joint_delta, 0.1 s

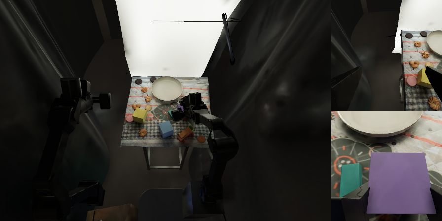R joints 6 107 57 0 -10 -11, 449 -169 42, 62 24 -75, 36 -93 0, 47. L joints -1 70 74 -44 0 0, 356 247 292, 77 -1 -64, -1 -100 1, 86. Camera -115 -41 922, 54 -3 -84, -2 -100 2

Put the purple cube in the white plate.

R501471527444501501456 L500500500500500500501
